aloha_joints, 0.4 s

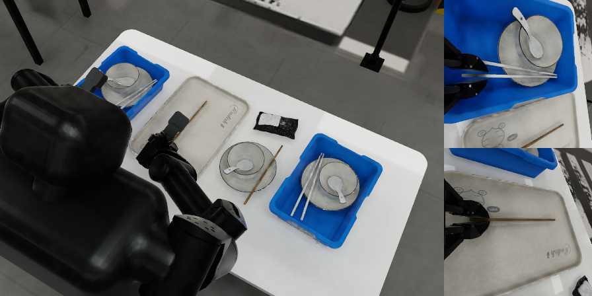R joints -32 -1 70 -70 -85 6 -52, 442 137 23, 55 24 -80, -7 -94 -32, 5. L joints 3 46 -5 -106 46 61 3, 427 359 45, 49 -11 -87, -23 -97 0, 14. Camera -151 -386 1285, 45 25 -86, 49 -87 0
[0.049, 0.799, -0.088, -1.849, 0.794, 1.058, 0.054, 0.14, -0.559, -0.026, 1.226, -1.230, -1.488, 0.098, -0.908, 0.06]

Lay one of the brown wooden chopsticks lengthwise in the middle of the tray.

[0.048, 0.801, -0.093, -1.848, 0.791, 1.054, 0.045, 0.00, -0.559, -0.026, 1.226, -1.230, -1.488, 0.099, -0.908, 0.22]
